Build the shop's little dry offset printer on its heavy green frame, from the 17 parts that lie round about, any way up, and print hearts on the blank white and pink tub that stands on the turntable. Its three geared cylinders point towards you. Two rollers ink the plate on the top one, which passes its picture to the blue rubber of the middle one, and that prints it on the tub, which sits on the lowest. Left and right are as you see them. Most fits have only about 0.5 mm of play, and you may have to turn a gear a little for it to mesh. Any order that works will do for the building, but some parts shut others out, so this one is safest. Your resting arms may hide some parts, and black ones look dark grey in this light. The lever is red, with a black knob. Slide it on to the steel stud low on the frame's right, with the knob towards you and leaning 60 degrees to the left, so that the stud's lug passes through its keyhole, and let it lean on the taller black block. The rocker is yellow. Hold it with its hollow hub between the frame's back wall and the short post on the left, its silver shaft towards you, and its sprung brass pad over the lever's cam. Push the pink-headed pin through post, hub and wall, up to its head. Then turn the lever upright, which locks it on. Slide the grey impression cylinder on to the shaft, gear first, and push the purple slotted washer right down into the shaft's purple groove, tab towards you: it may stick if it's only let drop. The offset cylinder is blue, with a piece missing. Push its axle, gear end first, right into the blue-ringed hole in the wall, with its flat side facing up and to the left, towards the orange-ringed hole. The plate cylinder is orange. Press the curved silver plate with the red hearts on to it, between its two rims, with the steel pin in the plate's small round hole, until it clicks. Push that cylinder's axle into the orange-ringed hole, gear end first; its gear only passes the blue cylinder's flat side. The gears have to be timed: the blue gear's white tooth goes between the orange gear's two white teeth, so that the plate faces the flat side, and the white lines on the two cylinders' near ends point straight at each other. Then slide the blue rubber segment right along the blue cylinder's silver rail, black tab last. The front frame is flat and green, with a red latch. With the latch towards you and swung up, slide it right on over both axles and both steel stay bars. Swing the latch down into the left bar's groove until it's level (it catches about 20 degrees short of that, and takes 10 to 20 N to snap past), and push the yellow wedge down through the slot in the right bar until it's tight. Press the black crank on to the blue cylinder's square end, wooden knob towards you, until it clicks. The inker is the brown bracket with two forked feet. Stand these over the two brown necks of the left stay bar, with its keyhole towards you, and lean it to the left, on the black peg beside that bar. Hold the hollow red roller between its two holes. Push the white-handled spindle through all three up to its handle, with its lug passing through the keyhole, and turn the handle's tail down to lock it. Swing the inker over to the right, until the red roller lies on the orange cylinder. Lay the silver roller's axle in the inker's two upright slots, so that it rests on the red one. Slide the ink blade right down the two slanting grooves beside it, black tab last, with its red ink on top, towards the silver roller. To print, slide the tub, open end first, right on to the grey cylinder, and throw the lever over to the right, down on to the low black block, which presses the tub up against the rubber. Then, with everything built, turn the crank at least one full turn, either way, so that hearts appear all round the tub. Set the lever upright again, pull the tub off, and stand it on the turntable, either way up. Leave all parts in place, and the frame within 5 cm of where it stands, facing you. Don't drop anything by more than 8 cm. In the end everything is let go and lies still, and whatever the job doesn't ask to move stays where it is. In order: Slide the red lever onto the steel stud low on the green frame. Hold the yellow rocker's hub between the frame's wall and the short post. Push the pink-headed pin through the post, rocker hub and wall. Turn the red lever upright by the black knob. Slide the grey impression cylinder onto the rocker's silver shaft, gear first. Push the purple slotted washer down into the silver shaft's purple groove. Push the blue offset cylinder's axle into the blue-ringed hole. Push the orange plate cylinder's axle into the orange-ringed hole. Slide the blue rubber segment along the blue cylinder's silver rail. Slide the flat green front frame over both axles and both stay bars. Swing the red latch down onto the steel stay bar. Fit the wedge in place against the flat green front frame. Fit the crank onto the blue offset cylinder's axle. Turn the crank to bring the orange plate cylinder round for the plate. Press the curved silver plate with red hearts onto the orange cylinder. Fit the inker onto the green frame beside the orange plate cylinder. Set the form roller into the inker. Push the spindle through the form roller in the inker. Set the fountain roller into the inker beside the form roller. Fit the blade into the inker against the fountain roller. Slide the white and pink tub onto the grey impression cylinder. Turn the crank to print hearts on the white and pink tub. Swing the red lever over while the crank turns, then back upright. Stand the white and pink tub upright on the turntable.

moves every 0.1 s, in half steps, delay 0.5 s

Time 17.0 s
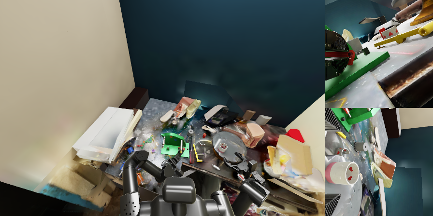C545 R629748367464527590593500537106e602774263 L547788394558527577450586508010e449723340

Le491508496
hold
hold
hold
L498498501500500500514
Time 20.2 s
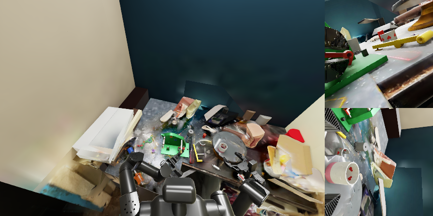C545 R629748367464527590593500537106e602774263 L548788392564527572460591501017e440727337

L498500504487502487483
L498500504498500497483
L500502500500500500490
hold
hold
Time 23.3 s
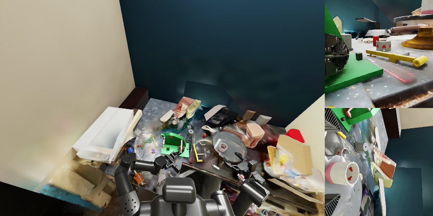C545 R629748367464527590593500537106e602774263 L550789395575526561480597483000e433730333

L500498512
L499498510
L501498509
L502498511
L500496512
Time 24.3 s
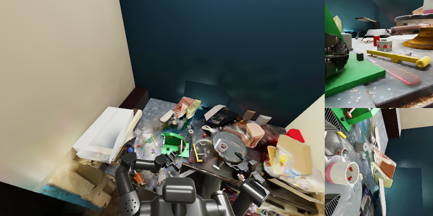C545 R629748367464527590593500537106e602774263 L551790397575526560480596483000e434730333

hold
L497498490
L496498477
L498500478
L491488473
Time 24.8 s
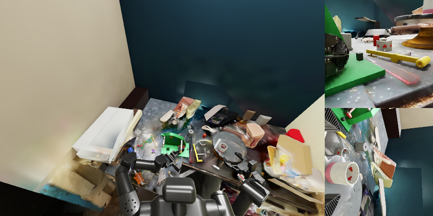C545 R629748367464527590593500537106e602774263 L551790397575526560480596483000e433730333

L479476468
L469458463
L464446463
L478464478
L495486491
L500500496
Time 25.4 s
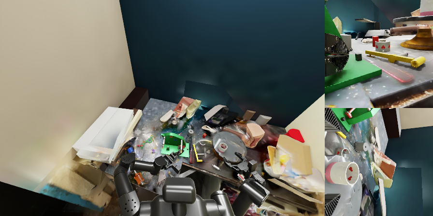C545 R629748367464527590593500537106e602774263 L548787392575526561480597483000e430728332

hold
hold
hold
hold
hold
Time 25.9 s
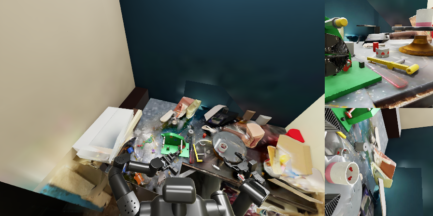C545 R629748367464527590593500537106e602774263 L543780388575526561480597483000e423725329

L507504484e502506499
L518510445500504504500e504522495
L532512397500506507500e506542487
L537496371e509554483
L531474372497502495500e509556480
L519464395495500491500e507548480
L508474435494498494500e505532485
L505488469e506516494
L504498491
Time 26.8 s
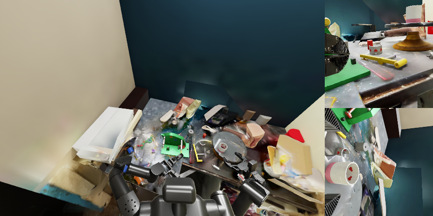C545 R629748367464527590593500537106e602774263 L547780372574528561476596485000e424730328

L502502496
L502502496
L503502498
hold
hold
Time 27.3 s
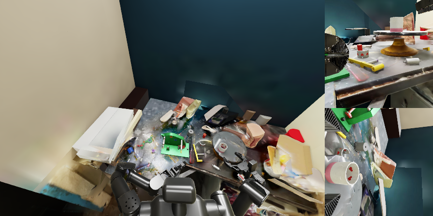C545 R629748367464527590593500537106e602774263 L549774358575526561480596483000e425738325

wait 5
R495486503498494497460
R488474507495490491460
R492478507496492493460
R495492503499496498460
R498500501500500500463
R498500501500500500473
R498500501500500500485
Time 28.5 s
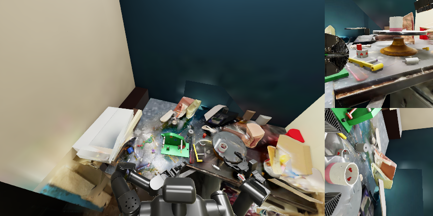C545 R628745367462529588592499540088e604773263 L549775358575527561480596483000e425738325

R500500500500500500495
hold
hold
R496500505500498500500e500500504
R483498515502492499500e503500512
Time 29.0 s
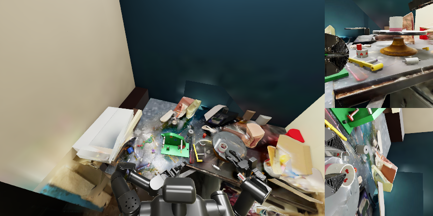C545 R628744368461530587591498541035e608771264 L549775358575527560480596483000e425738325

R465494530503486498500e510498524
R449490544502478496500e516494535
R432490554503472493500e522490548
R420490562503466489500e524486556
R407494563502462487500e528480562
R399496561500458484500e528476567
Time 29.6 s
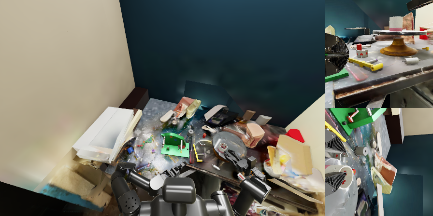C545 R624744371458530586589497545035e609771267 L549775358575527560480596483000e425738325

R393504555498456480500e530470570
R394510549496456477500e530464570
R399522542494456474500e529458569
R410534533491458470500e530454566
R426546524489460467500e529450560
